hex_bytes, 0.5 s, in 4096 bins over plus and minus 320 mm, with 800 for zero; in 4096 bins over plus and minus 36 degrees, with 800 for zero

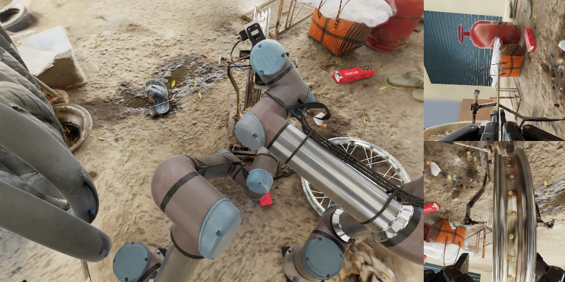R 169 560 690, 15 60 78, -99 5 15, 88. L 260 754 588, 37 5 93, 2 100 -6, 5. Camera 1092, 0 85 53, 100 0 0

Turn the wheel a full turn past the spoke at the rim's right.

6D9840754802640808014800800800800800800FFC
